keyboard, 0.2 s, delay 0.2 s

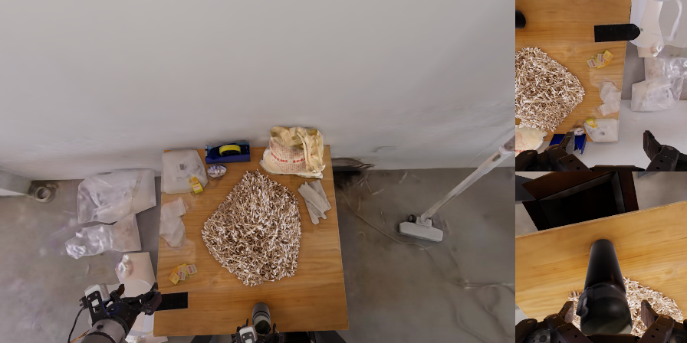R 11 1091 -248, 7 88 46, -99 -1 17, 87. L -330 875 -104, 0 89 46, -100 2 -3, 88. Camera 1280, 0 97 25, 100 0 0

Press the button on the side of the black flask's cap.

R> f1 w1 k5 e7 j2
